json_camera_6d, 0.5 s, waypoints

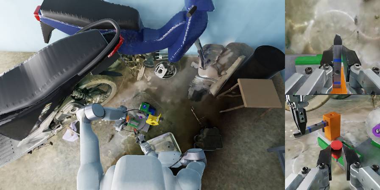R -64 312 1423, -49 -60 63, 86 -46 23, 16. L -177 287 1453, -5 51 86, -93 -35 15, 12. Camera 1557, 1 -44 -90
{"right": {"position": [-0.064, 0.312, 1.423], "rotation": [-0.152, -0.656, -0.740, 0.859, -0.457, 0.229], "gripper": 0.016}, "left": {"position": [-0.177, 0.287, 1.453], "rotation": [-0.376, 0.789, -0.487, -0.926, -0.346, 0.153], "gripper": 0.012}}

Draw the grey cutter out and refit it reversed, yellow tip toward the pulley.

{"right": {"position": [-0.065, 0.312, 1.423], "rotation": [-0.153, -0.656, -0.739, 0.860, -0.457, 0.229], "gripper": 0.000}, "left": {"position": [-0.171, 0.276, 1.460], "rotation": [-0.376, 0.789, -0.485, -0.926, -0.345, 0.155], "gripper": 0.000}}
